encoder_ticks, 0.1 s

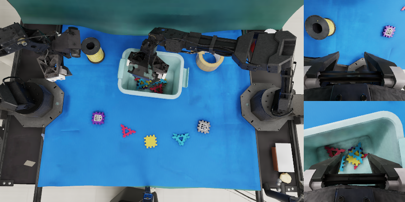R joints -20 35 -15 28 71 -102, 92 38 83, -40 19 -90, 32 95 6, 58. L joints 35 -37 45 -5 71 28, 103 297 184, 3 -20 -98, -99 -15 0, 60. Camera -158 20 819, 21 -2 -98, 1 -100 2
1819,2445,1873,2366,2850,890,58,2451,1632,2562,1988,2853,2362,60

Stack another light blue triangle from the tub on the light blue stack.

1814,2490,1857,2366,2853,892,54,2451,1632,2562,1988,2853,2362,61
